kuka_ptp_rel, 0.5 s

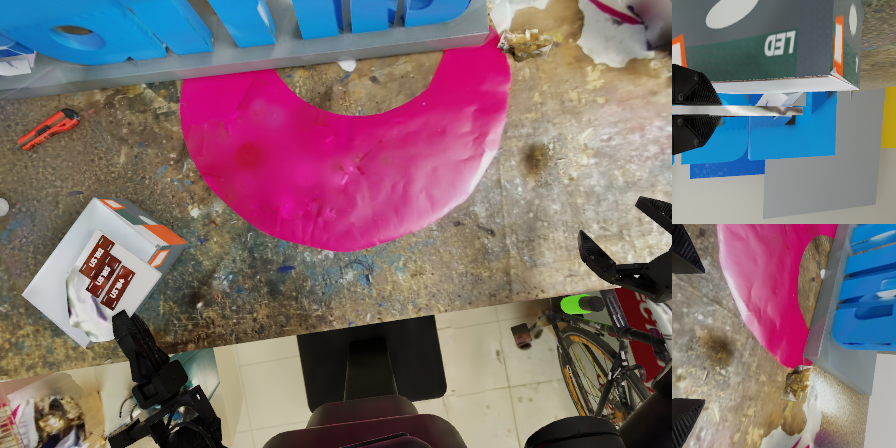R joints 34 -7 -60 -137 -5 40 74, 263 -450 159, 76 30 -58, 36 -93 0, 103. L joints 74 35 -6 -142 130 -47 -49, 201 399 154, 92 38 0, 0 1 100, 7. Camera 297 -47 852, 2 6 -100, -15 -99 -6

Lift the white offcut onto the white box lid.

L: PTP_REL {A1 -0.86, A2 -0.80, A3 0.63, A4 1.05, A5 -0.46, A6 1.11, A7 1.31}
L: GRIP(0.0)
